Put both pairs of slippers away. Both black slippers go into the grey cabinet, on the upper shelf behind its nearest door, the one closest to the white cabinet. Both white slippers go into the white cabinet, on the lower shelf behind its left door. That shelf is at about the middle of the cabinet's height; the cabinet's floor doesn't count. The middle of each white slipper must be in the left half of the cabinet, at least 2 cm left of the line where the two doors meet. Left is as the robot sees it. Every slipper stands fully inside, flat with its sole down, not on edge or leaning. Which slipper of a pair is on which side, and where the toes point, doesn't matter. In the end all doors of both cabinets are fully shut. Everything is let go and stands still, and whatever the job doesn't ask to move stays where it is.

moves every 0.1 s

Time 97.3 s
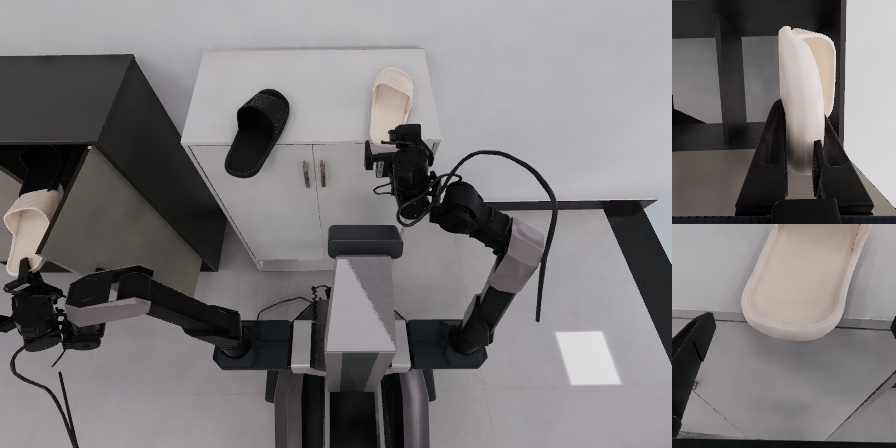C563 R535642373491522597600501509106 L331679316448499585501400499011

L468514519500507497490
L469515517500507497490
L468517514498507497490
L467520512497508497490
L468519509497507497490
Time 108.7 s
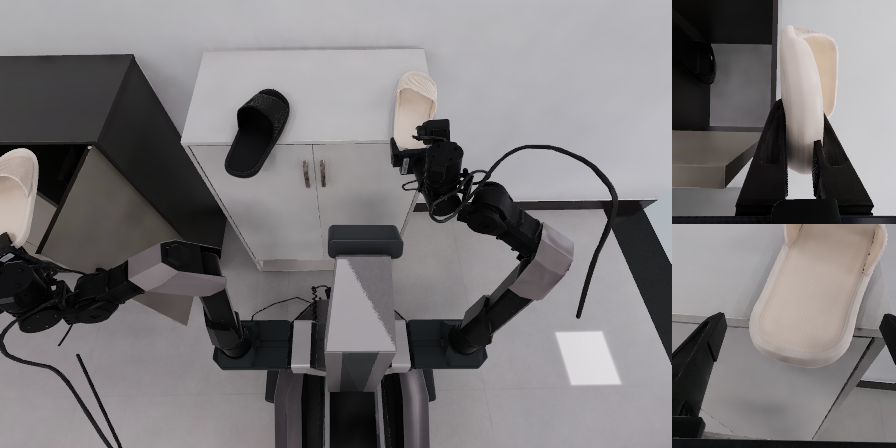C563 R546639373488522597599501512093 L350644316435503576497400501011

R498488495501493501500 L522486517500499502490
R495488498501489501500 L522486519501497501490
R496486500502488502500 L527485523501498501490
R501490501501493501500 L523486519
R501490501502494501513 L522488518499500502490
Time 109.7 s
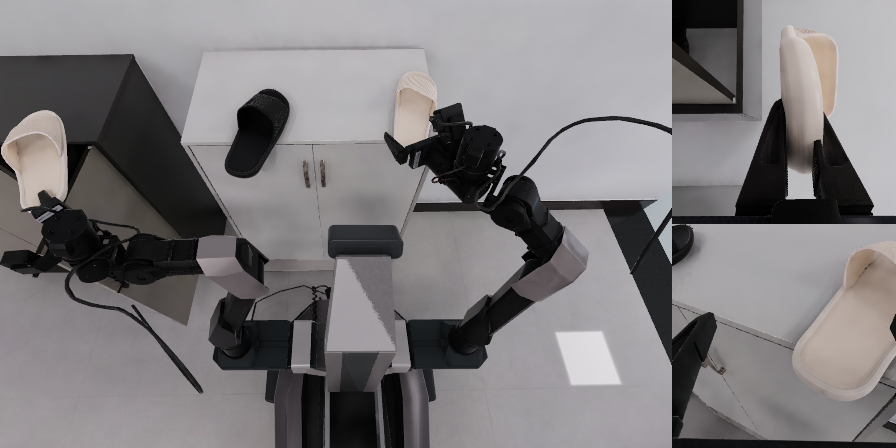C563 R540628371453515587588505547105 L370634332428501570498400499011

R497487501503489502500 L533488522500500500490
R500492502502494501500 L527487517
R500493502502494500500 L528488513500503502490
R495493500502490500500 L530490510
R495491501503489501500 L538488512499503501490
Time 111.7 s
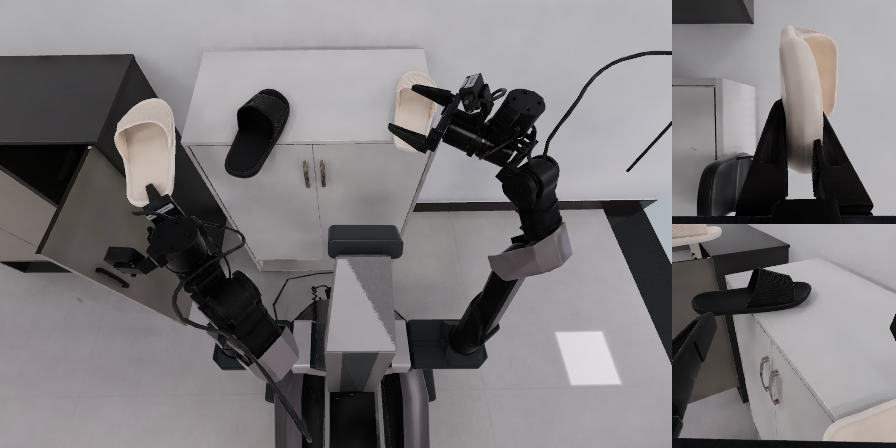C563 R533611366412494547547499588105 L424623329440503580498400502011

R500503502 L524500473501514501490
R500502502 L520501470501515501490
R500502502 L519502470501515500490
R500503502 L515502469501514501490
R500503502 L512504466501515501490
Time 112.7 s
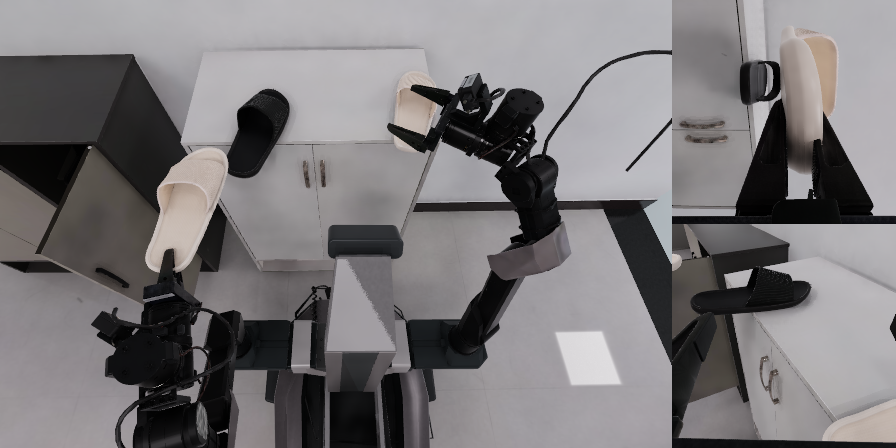C563 R533612367412494547547500588106 L437629300477502597499400502011

L502500490502505501490
R500502501 L501500492501504500490
L501500492501505500490
L501500492501505500490
R500502501 L501499492502505501490
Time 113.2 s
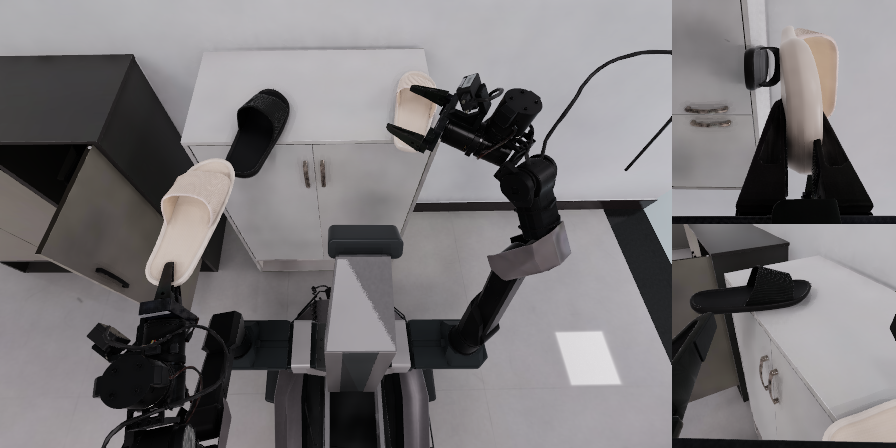C563 R533612367412494547547500588106 L437630296483502599499400502011

R500502501 L501499493501504501490
L501499493501504500490
L502499493501504500490
L501499495501504501490
L501498498
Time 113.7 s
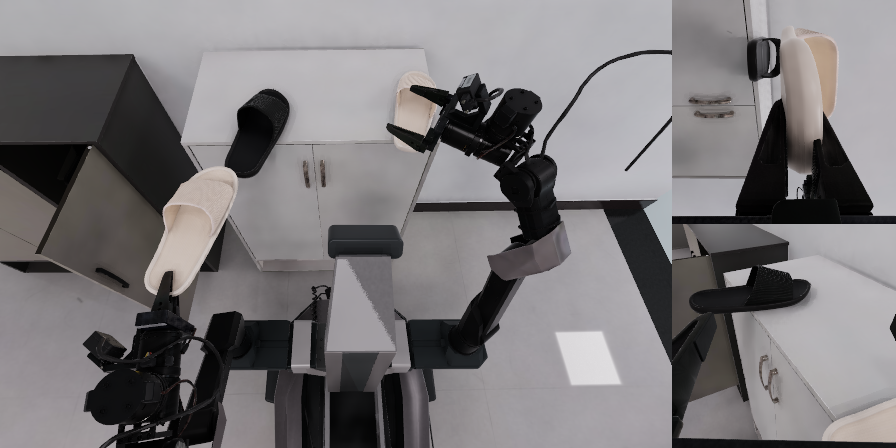C563 R533612367412495547547500588106 L438631293487502599499400502011

L501497500
L501497501
L501497501
L501497502
L501498502
L501498502
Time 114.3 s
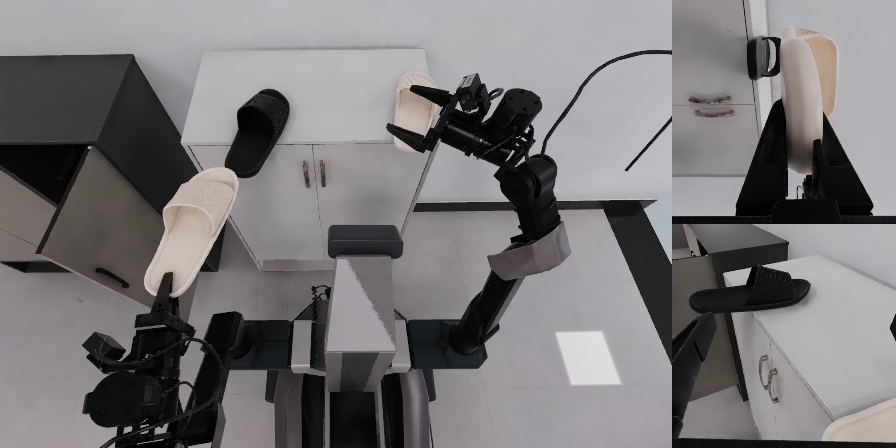C563 R533612367412495547547500588106 L438631292488502599500400502011

L501497502
L501496501
L501497501
L501497502
L501497502
L501497502
L501497502
L502512505498501501490
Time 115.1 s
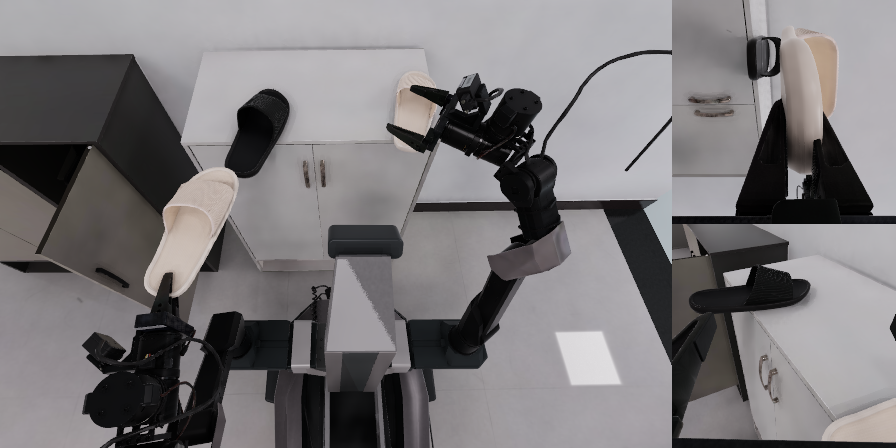C563 R533612367412495547547500588106 L438632292488502599500400502011

L503524507496501501490
L503521505497501501490
L503516505498501501490
L503513506499501501490
L503515506498501501490
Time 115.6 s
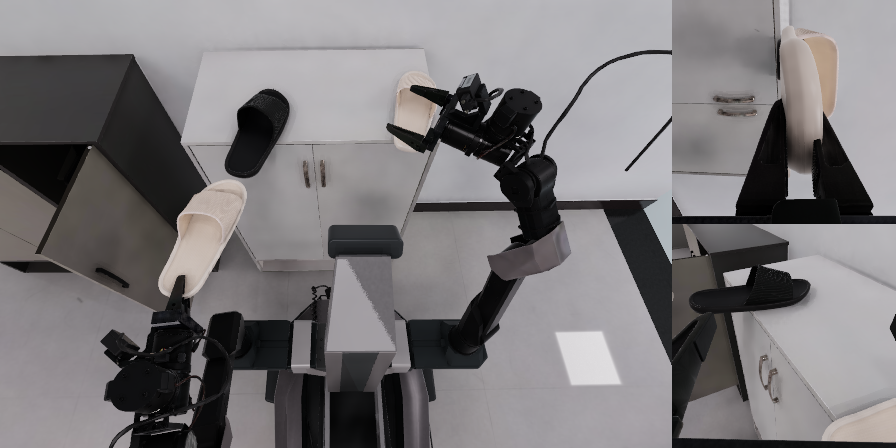C563 R533612367412495547547500588106 L438642295488508599500400508011

L503512505
L503505503
L503503503
L502502505
L502504505
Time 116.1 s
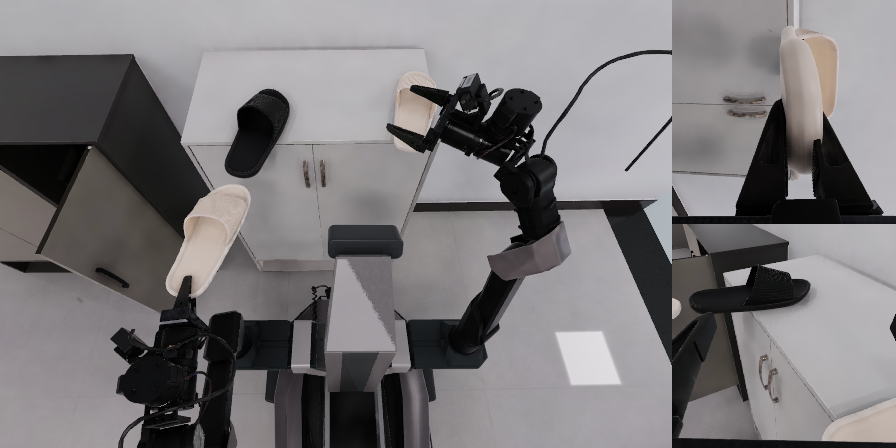C563 R533612367412495547547500588106 L439647296488509599501400510011

L503504505
L503504505
L502503505
L502501503
L502498502
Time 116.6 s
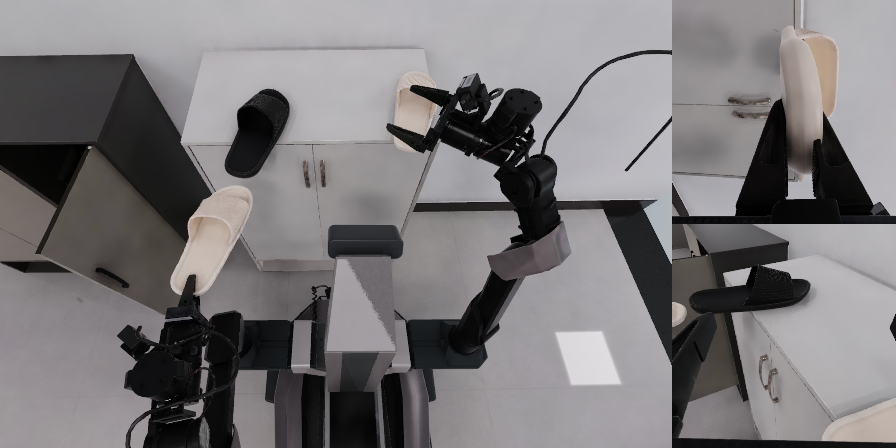C563 R533612367412495547547500588106 L439650297488510599501400510011

L502496501
L502496502
L502496502
L501496501
L501496501
L501496501
L502496501
L502496501
L501496501
L501496501
L501496501
L502496501
L503496506
L504496511500501501490
L505497518
L506498523
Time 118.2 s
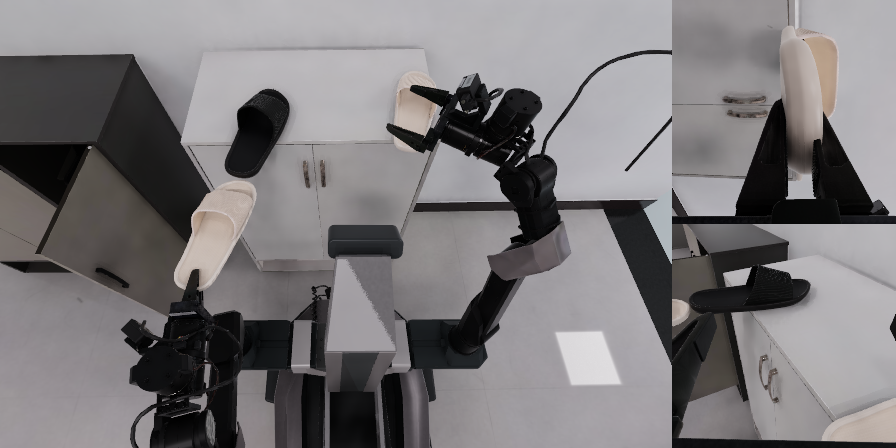C563 R533612367412495547547500588106 L440648300488508599502400508011

L506499528
L506500529
L506499528
L505499528
L505499528
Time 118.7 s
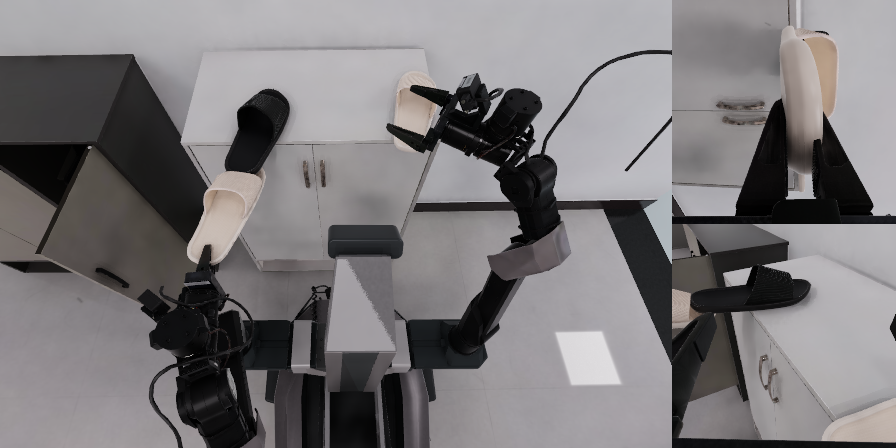C563 R533612367412495547547500588106 L444649313489509599502400509011

L505499528
L504499528
L504499528
L501492517503499499490
L498485506506499498490
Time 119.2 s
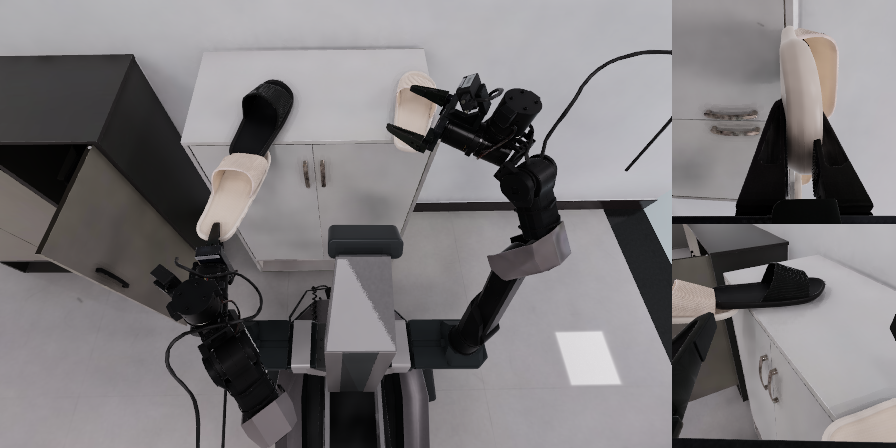C563 R533612367412495547547500588106 L446648324488507599501400507011

L498480500508501499490
L499478498509501499490
L499476498509501499490
L500474497510500500490
L501479498508501501490
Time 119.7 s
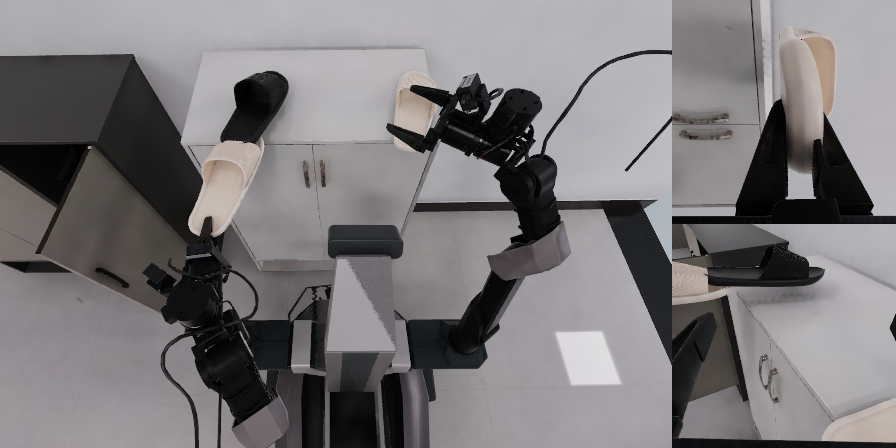C563 R533612367412495547547500588106 L445641323488498599497400497011

L502486499505501501490
L501492499
L501492499
L501493499
L501493500
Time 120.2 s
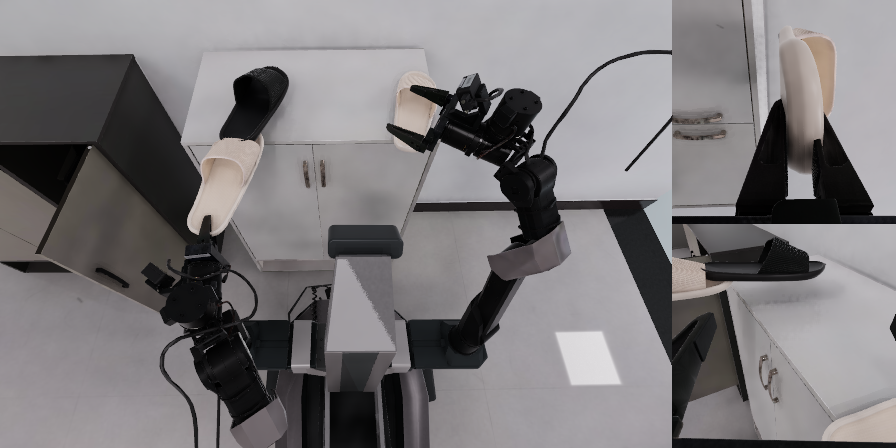C563 R533612367412495547547500588106 L445640323488497599497400496011

L501493500
L501493500
L501493500
L501493500
L501493499
L501495499
L501498500
L500499500
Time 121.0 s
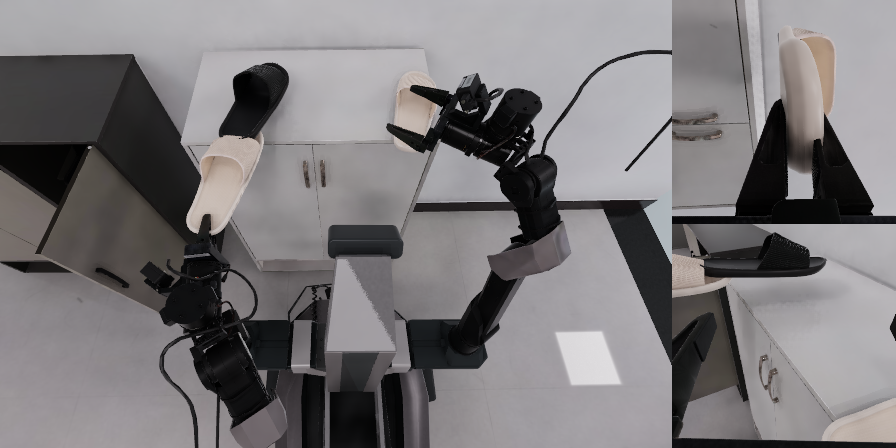C563 R533612367412495547547500588106 L445638323489495599498400494011

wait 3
R492509502500502499500 L491490509500494501490
R484517504500505497500 L483481517499488501490
R477528500499506496500 L476477522499485500490
R476529497500506497500 L474480522498485499490
R479528495500504498500 L479484518498488499490
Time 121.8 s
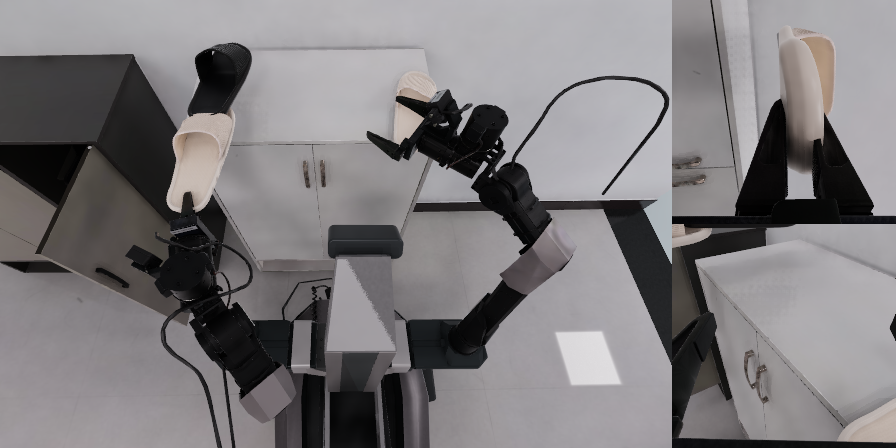C563 R525622370418498557557497582106 L436630331471496596499400495011

R481527495501504499460 L479484515499488500490
R481530496502506499460 L478484514500488501490
R479534496501507499460 L475484515500487500490
R479537495500506500460 L471487515499487500490
R480537496501506500471 L469489513499487500490
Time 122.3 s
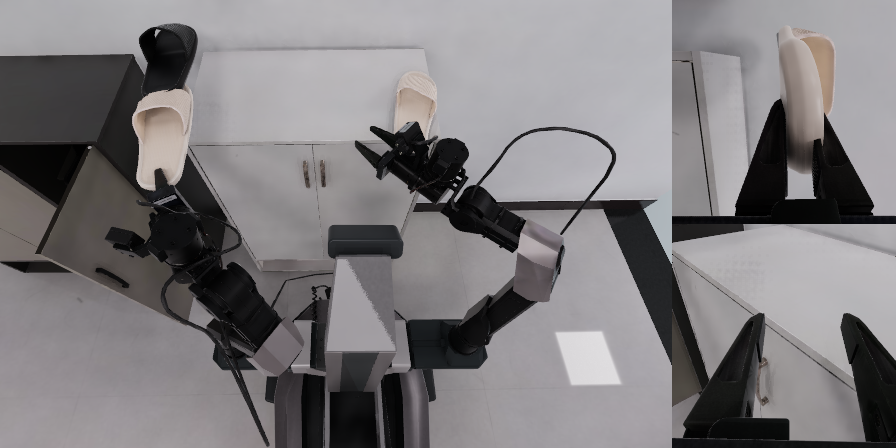C563 R518635370426496567567495574046 L426623337454496589500400495011

R481538496501506500486 L468492511500488499490
R481538497501506500500 L466494508500489500490
R481540497501506500500 L465495506500490501490
R480542498501507500500 L464498505500490500490
R478544497500507499500 L464502504500491500490
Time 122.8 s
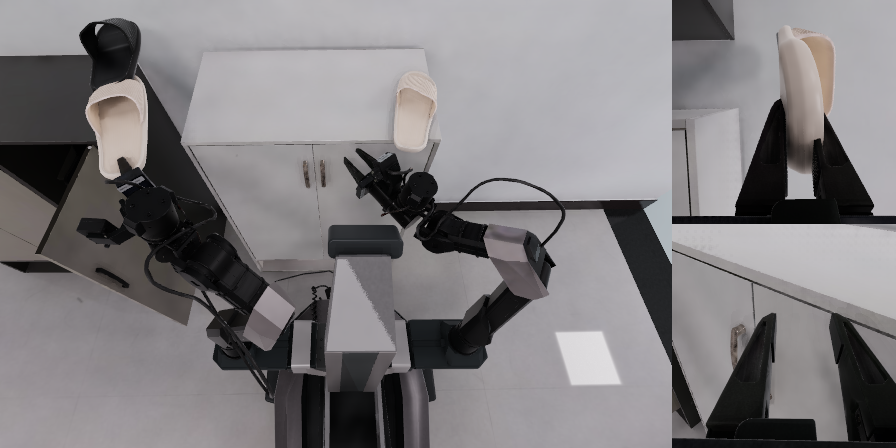C563 R511651369438491578578495562032 L408620341438496579501400496011

R478544497499507500500 L462505503500491500490
R478544496499507500500 L463507503500492500490
R476543496499508499500 L463509499500491500490
R474543495499509499500 L464510497500491500490
R473542494498509499500 L465511496500492500490
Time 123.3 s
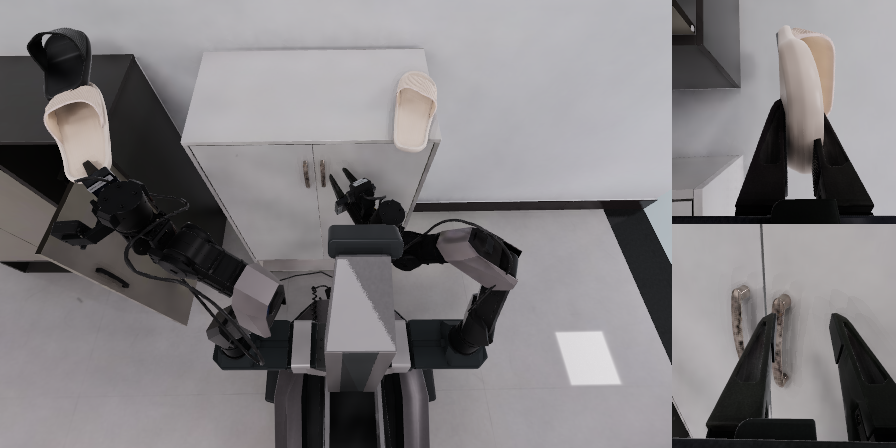C563 R504665369451489586587498549032 L392624341429496570502400496011

R470541493497509499500 L465512490500492500490
R468537493497510499500 L466514484500492499490
R469531493497509499500 L469513482500492500490
R472525497498506499500 L470512479500492500490
R476519501498505499500 L472513476500493500490
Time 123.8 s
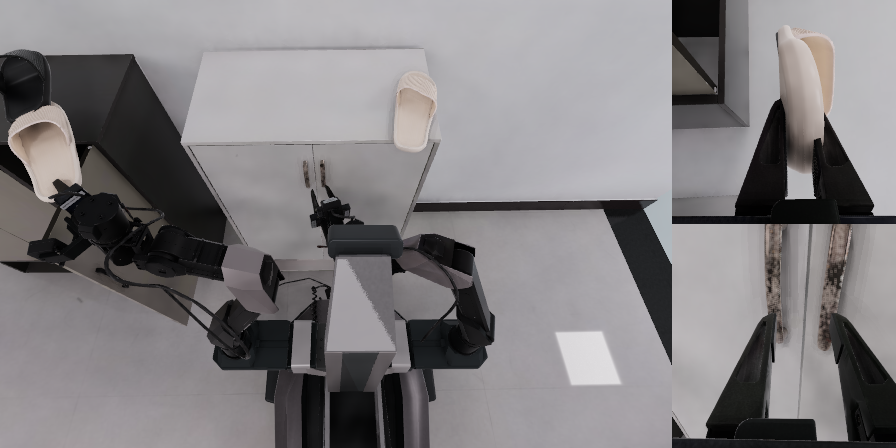C563 R493680367466493594594499534032 L377629334422495562502400496011

R481515504498505500500 L474513475500493500490
R485509509499503500500 L475514471500493499490
R488507514 L477515470500495499490
R492504516 L478513470500495499490
R495502519 L479514468500495499490
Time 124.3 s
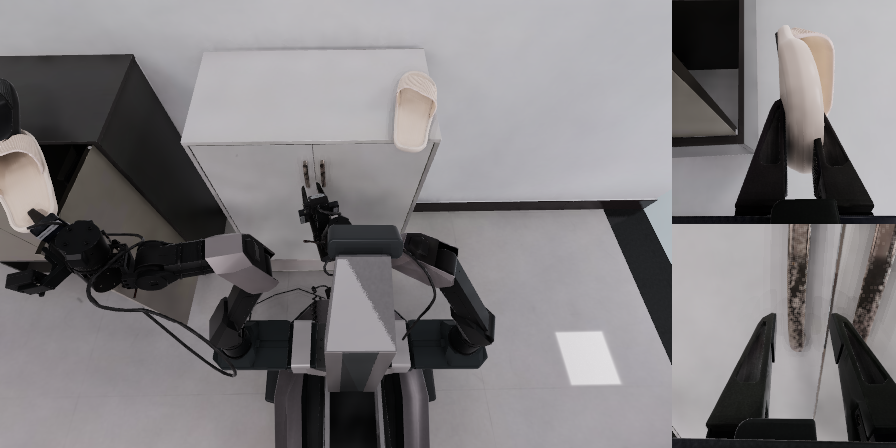C563 R487683371471495595596500529032 L367635322418495557503400496011

R495501519 L480515467501496499490
R495501518 L481515467501496499490
R497502511500501500468 L481516465501496499490
R498503505500501500468 L482518465501497498490
R499503501500500500481 L483517466501497498490
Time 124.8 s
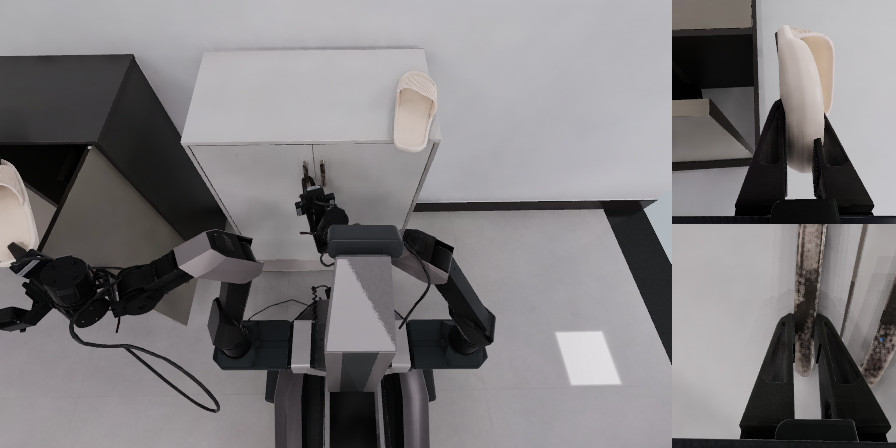C563 R484682376469494595595500531012 L359640308417494555505400496012

R501503492499502500489 L484519466501497498490
R500503482499503500489 L485520465
R499502476499504500489 L486521466502499498490
R495504470499503500490 L486525468502500498490
R492504465499503500490 L487530470501501497490
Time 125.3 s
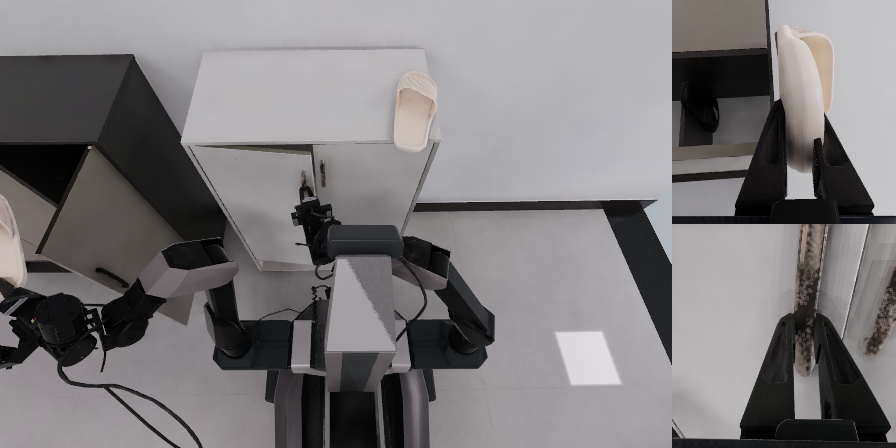C563 R483682367473494596596499527012 L354649293418494556505400498012

R492504469499503501490 L489527475502501497490
R489504468499503501490 L490530484502504496490
R487504467499504501490 L491534493500508496490
R488503470499503501490 L492533497500508495490
R486504471 L487528506502507496490
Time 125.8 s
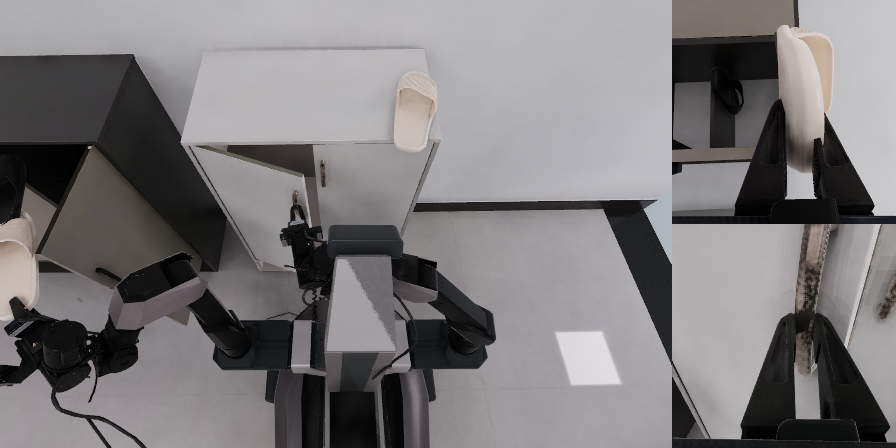C563 R478682354477494597597498523011 L350662289425499566502400500012

R486504473499502501490 L485527517502509496490
R486503474499502502490 L485526521501510495490
R490503482 L485522524501510496490
R495503490 L485518528502510496490
R499502496 L485514529501510497490
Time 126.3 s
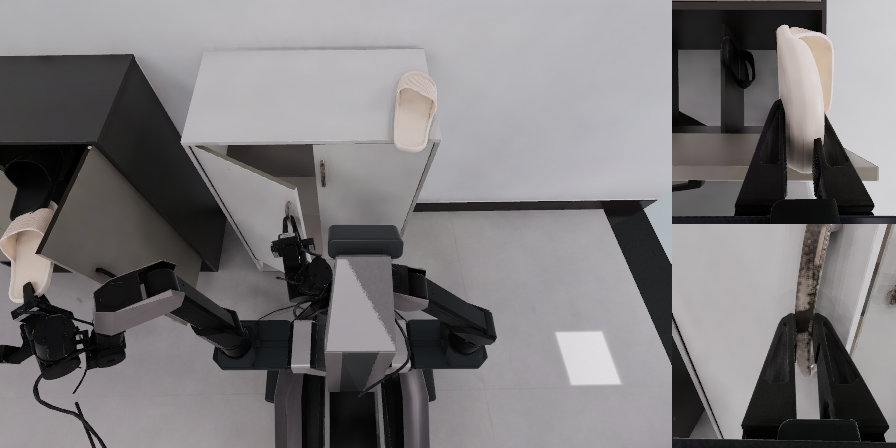C563 R475682347479495598598498521011 L344672301438502579498400501012

R500502496 L488509531499512498490
R500501497 L489507534500513497490
R500501497 L491507525500510497490
R500501497 L492509525499511497490
R500502496 L492511528497513497490
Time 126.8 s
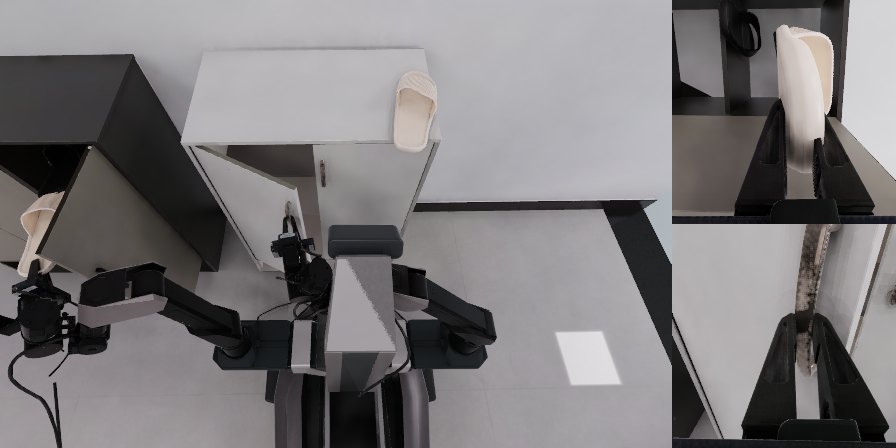C563 R475682347479495598598498521011 L341675316457506590499400506012

R500501497 L490519531495514498490
R500501497 L489525529495512498490
R500501497 L490520518497507497490
R500501497 L492520515499504496490
R500501497 L493522516499503498490
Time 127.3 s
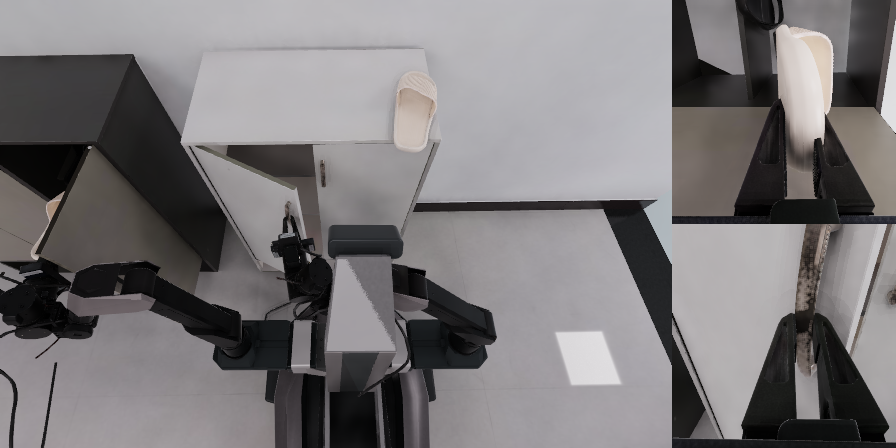C563 R475682347479495598598498521011 L337683326471511595503401513012

R500501497 L494526519499502497490
R500501497 L495526519500502495490
R500501497 L497525518501502495490
R500501497 L497527518500502496490
R500501497 L497527512500501496490
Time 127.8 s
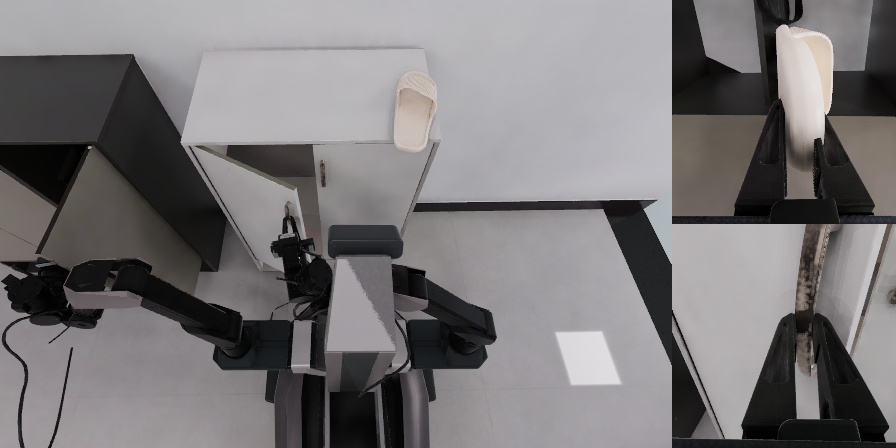C563 R475682347479495598598498521011 L335694335475512596503401513012

R500501498 L499526508500501496490
R500501498 L500519503500500496490
R500502498 L500518501500499497490
R500502498 L500517500
R500502498 L500519500500500497490
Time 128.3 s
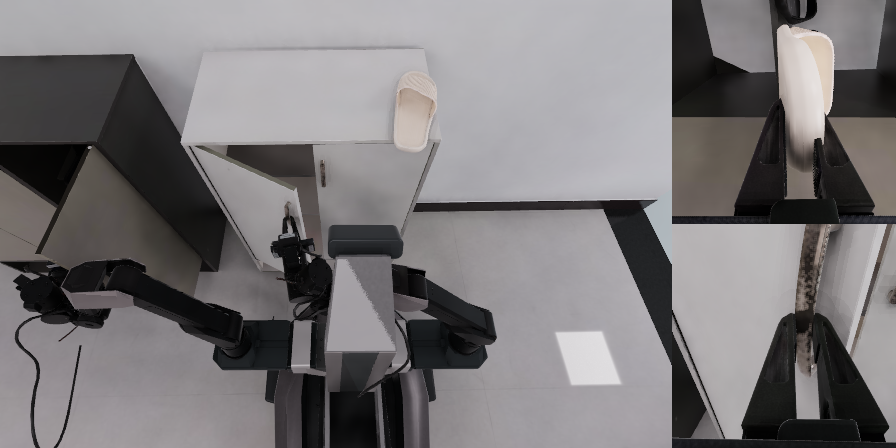C563 R475682347479495598598499521011 L335702337476512596504401513012

R500502498 L500514499500500496490
R500501498 L500512499500499496490
R501501498 L501510500500499497490
R501501498 L501513500500500497490
L500513500500500496490
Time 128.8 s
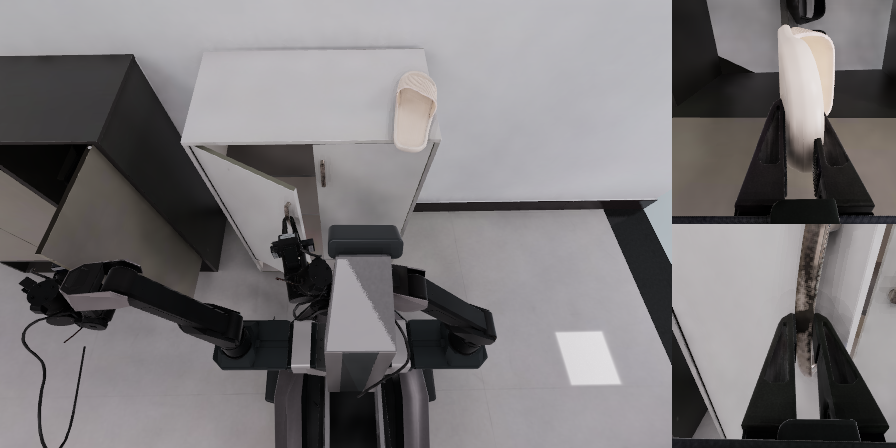C563 R474682347479495598598499521011 L334705337476512596504401513012

L500513499500500496490
L501511499500500496490
L501509500500499497490
L501507500500499497490
L501506500500500497490
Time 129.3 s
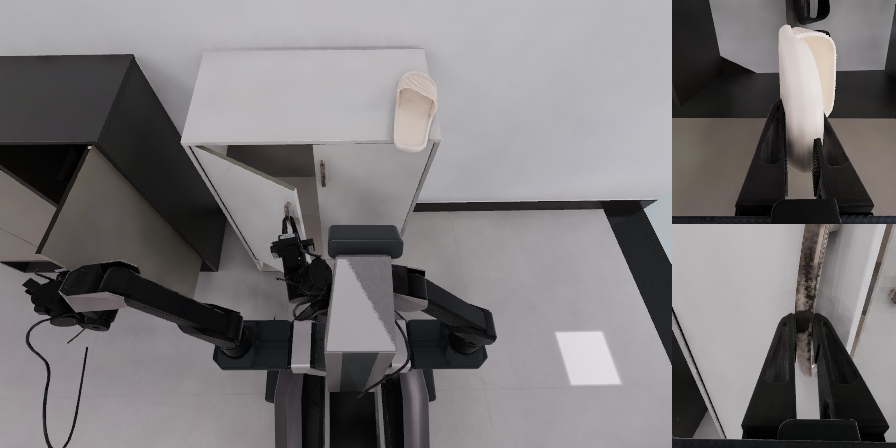C563 R474682347479495598598499521011 L335707337476511596504401513011

L501506499500500496490
L501506499500500496490
L501505500500500496490
L501505500500500497490
L501505500499500497490
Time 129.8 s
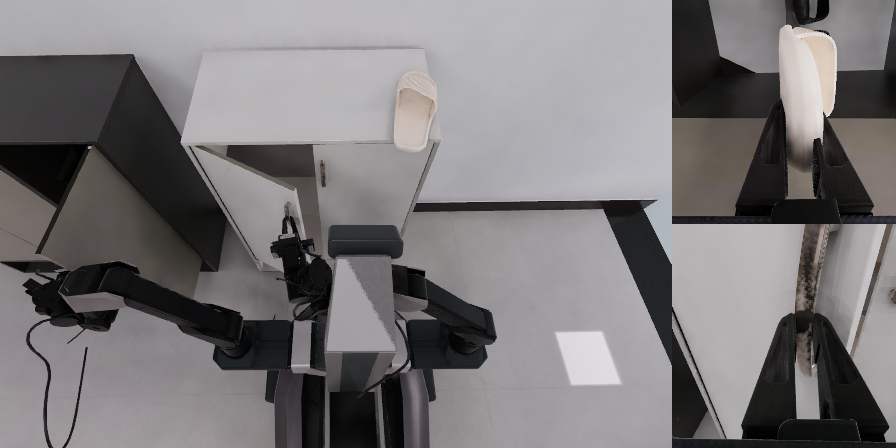C563 R474682347479495598598499521011 L334707337476511596504401512011

L501505499499500496490
L501504500500500496490
L501504500500500497490
L501504500
L501505499500500497490
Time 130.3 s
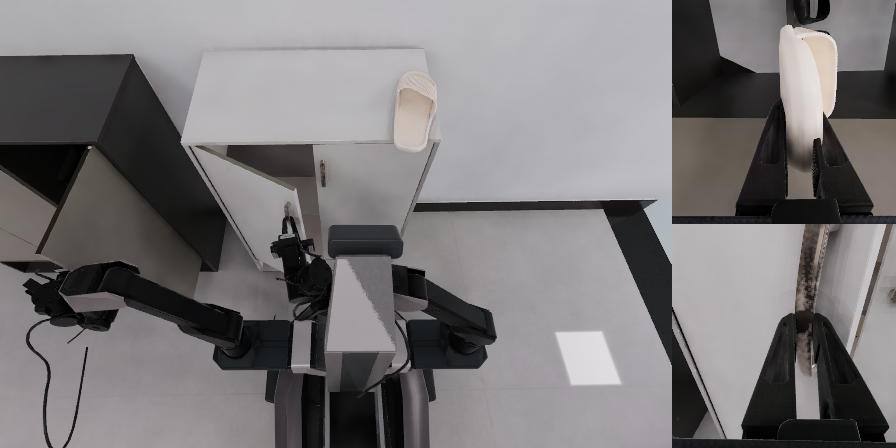C563 R474682347479495598598499521011 L334707337476511596504401512011

L501505499500500496490
L501505499500500496490
L501505500499500496490
L501505500499500497490
L501504500
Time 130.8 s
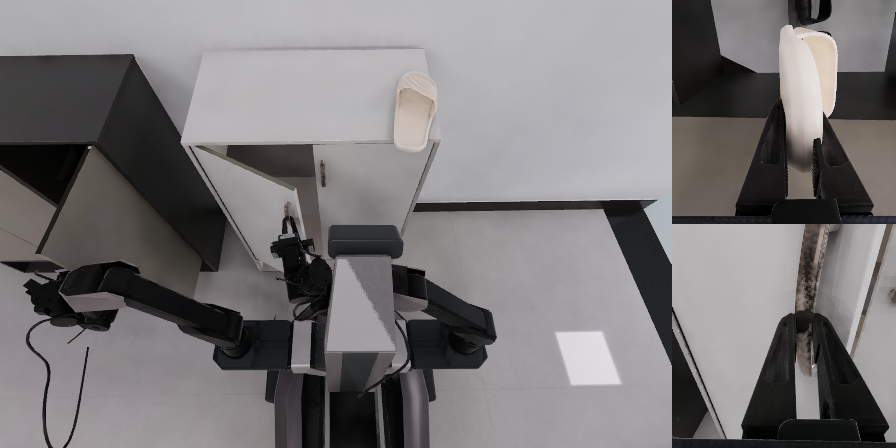C563 R474682347479495598598499521011 L334708337476512596502401513011

L501503500
L501503500
R501501499500501501516 L501503495500500496490
R501501499500501501516 L500504491500500494490
R505501487500499499513 L499503484499499495490
R508500476501496497500 L498503478499498496490
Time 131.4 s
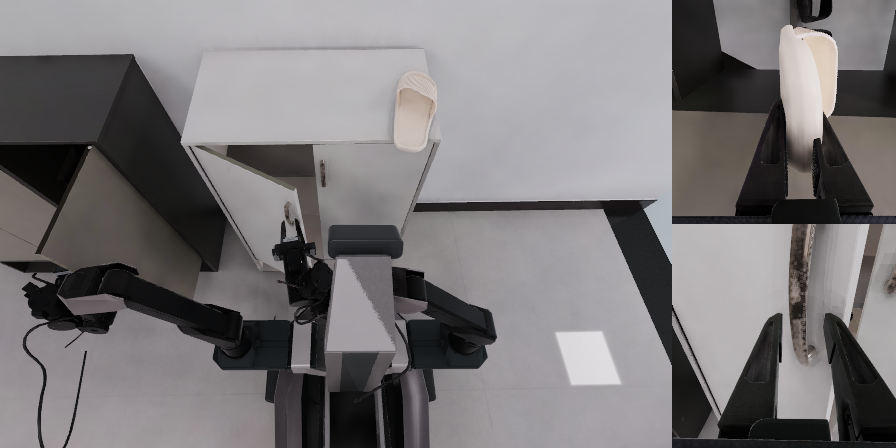C563 R476684344480495598598502520025 L334708334477513596500401513011

R517499484502490497500 L499501474498498497490
R525495498502486498500 L500499473498498498490
R533492514502485497474 L502498472499497497490
R534489521501484497474 L504498472499496497490
R527492525500484497487 L505499475499496496490
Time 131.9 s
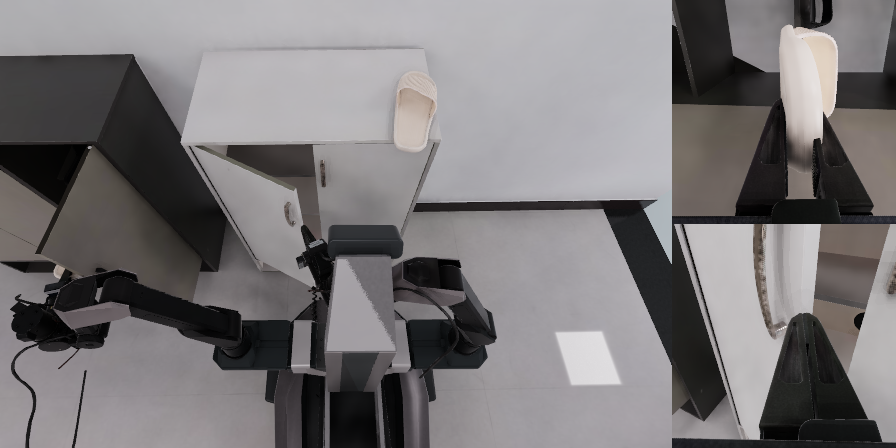C563 R485684343454494589589499546000 L335706321473515595501401516011

R522494528500484497500 L505497479500496496490
R513496530500485498500 L505495483501497496490
R507499532499485497500 L506494485501498497490
R499501531498485497500 L506493488501498497490
R494503530498485498500 L505492490501498496490
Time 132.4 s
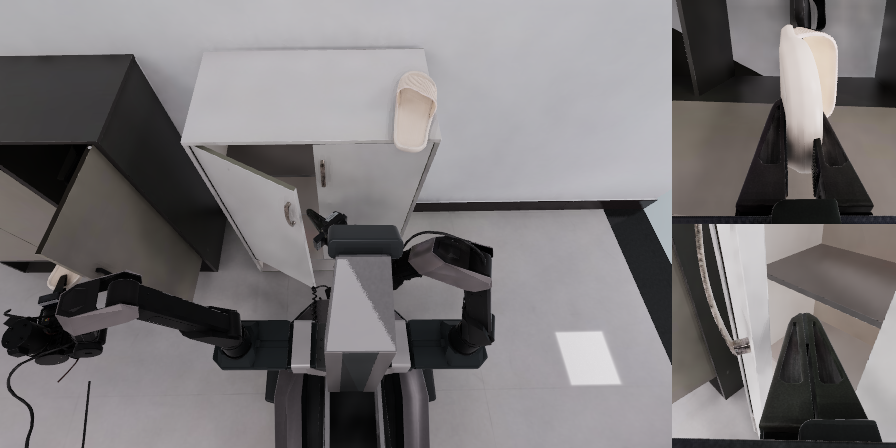C563 R485684354429498570570499571000 L336703314469515594500401516011

R486502523499485499500 L504496500500500496490
R481503518499485498500 L502500508500501497490
R478506507499484497500 L501502517501502496490
R479509500499484497500 L501504522501503497490
R480513487500486498500 L501506524501504498490
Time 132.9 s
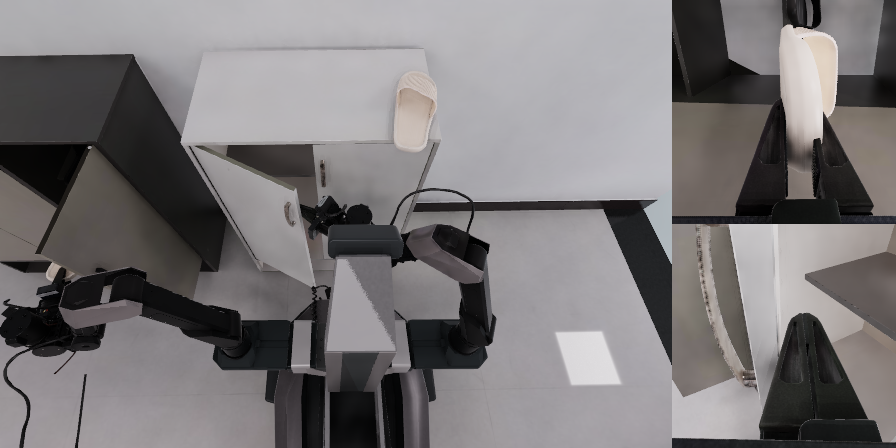C563 R477684356413499550550500587000 L336700319470515594501401517011

R481516479500489499500 L500508523501503497490
R486515481500492498500 L500508515501502496490
R484518477500493498500 L501507514501502496490
R483520475501495498500 L501507515501502496490
R481523472500495497500 L500508517501502496490
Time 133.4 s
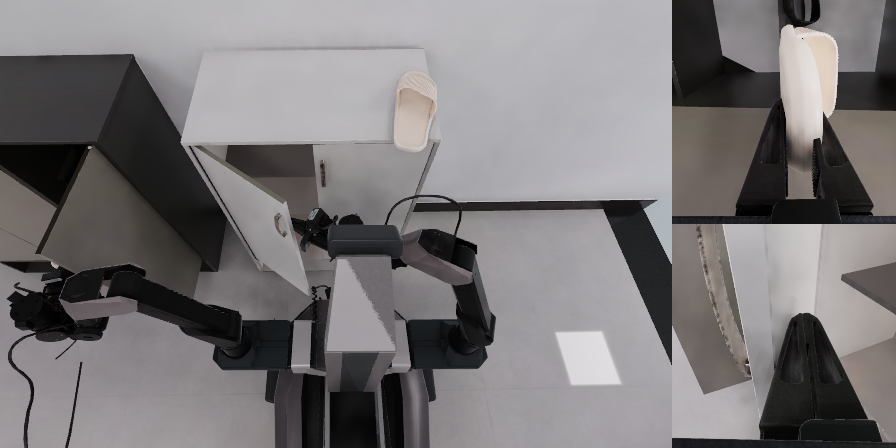C563 R469688347409497541541501591000 L336701328474514595502401515011

R477526471500494497500 L501509517501502496490
R475525471500493497500 L502509518500501496490
R476524474500494497500 L502509517500501496490
R474523475501494498500 L502510501500500495490
R472523477501494498500 L502512486500500496490
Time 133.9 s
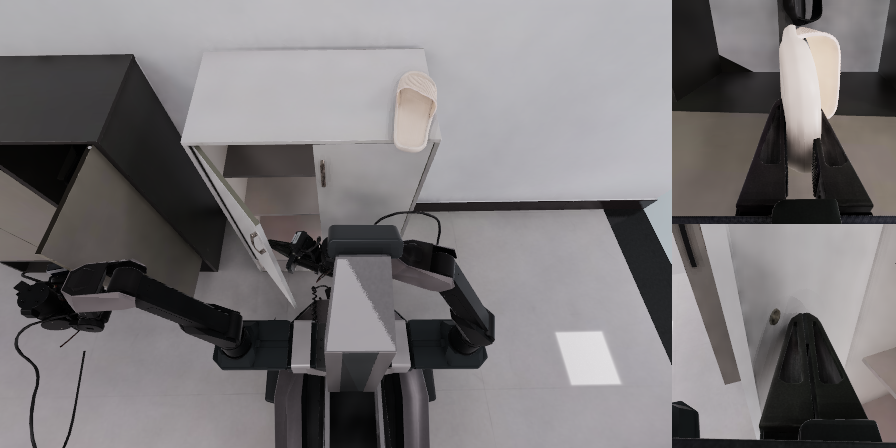C563 R460697336406498535535501594000 L335702334475514596502401515011

R472523479501494498500 L502512479499499496490
R471525480501494497500 L501508473499496496490
R469525480501494498500 L503502471500495495490
R470524482500494498500 L505497472500496497490
R469526483500494497500 L508487477500495497490
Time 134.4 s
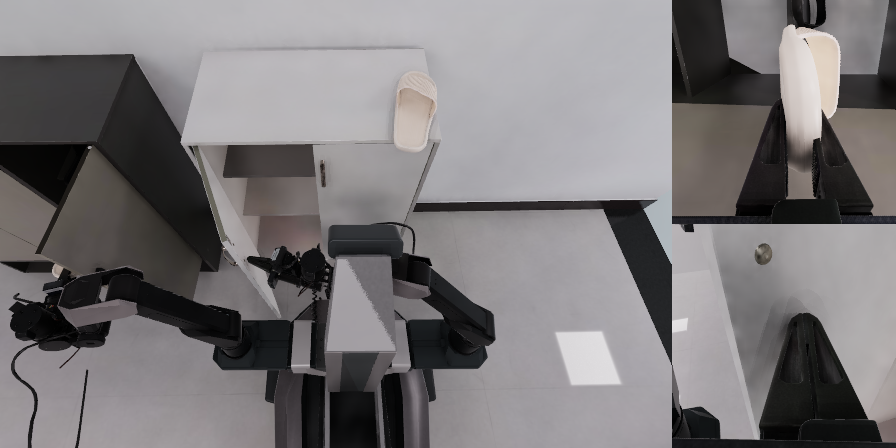C563 R447704328404497528528501596000 L336703322471515595501401516011

R467526486501494497500 L511477481502493496490
R469524487501494498500 L513472485502493498490
R469525489501494498500 L513472488501494499490
R468526491501495497500 L513471490502493497490
R468525493501495498500 L513468491503493497490
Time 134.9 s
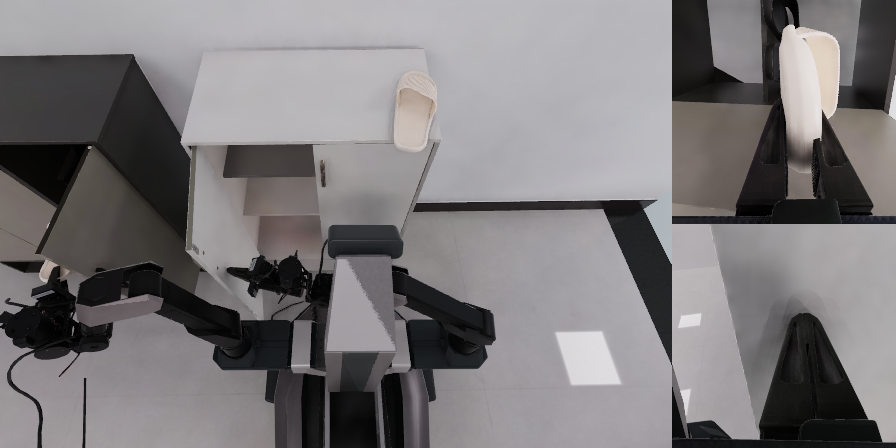C563 R431712322402498520520501598000 L342688315461513591497401513011

R470525494501495498500 L513467491502493498490
R471525496501495497500 L512468491502493498490
R479520498501496497500 L509475493502494498490
R500511503 L504490496501497499490
R518503508 L501501498501499497490
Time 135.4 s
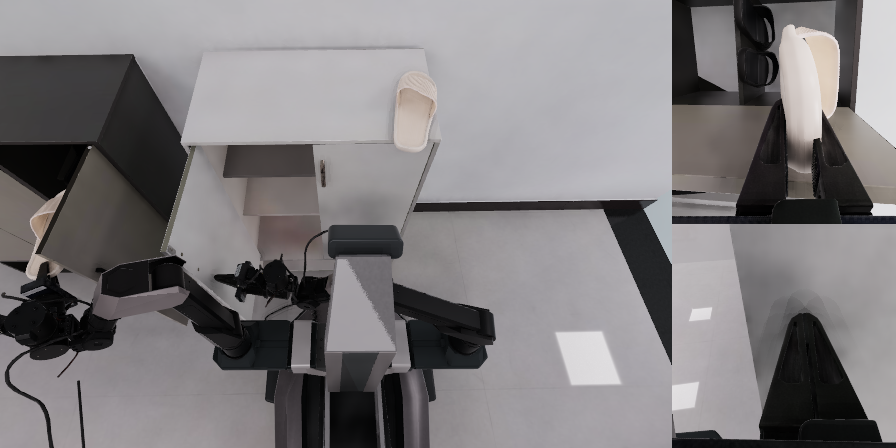C563 R424720320401500515515501599000 L346676313454511588499401512011

R528496513 L499504498501499496490
R530486517 L499504498501499496490
R527485516 L500503499501499497490
R521489512 L500503499
R517493510 L500503499
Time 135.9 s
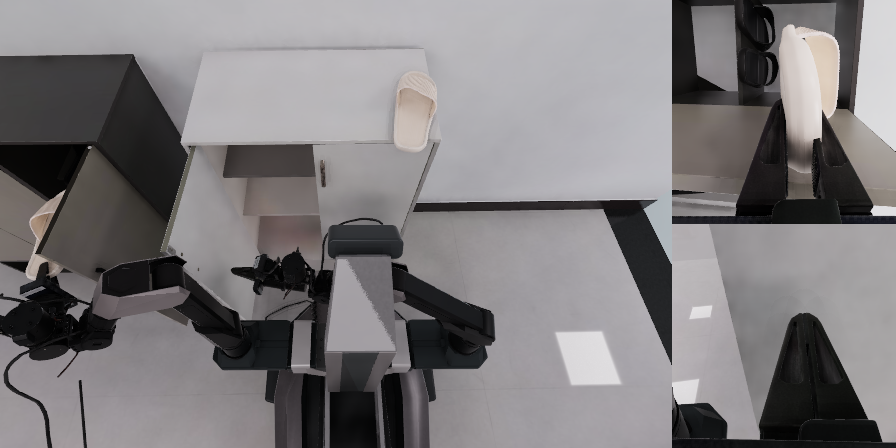C563 R434716325401500515515501599000 L345676312454512588497401512011

R514495509 L500504499
R512497508 L500504499501499497490
R510497507 L500504499501499497490
R509497506 L501504499501499497490
R509498506 L501504499501500497490
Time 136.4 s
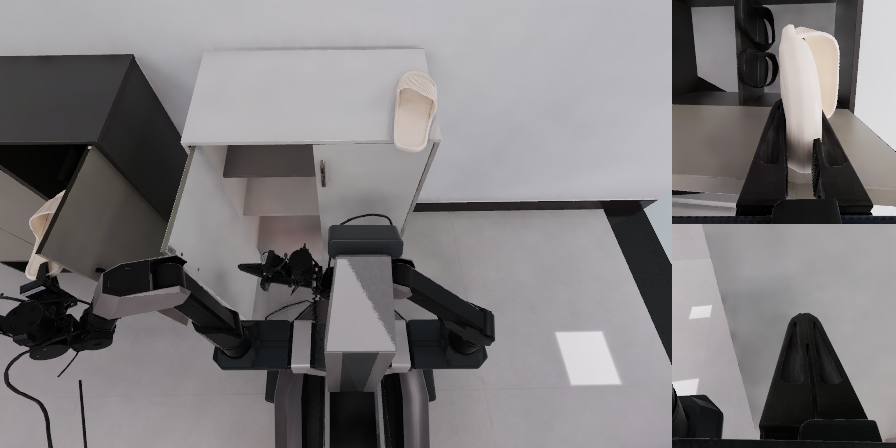C563 R439715326401500515515501599000 L346676313454511588498401512011

R509498506 L500504499501500497490
R509498506 L500505499501499497490
R506499505 L500505498502499496490
R503499504 L500505498502499496490
R502500503 L499505498
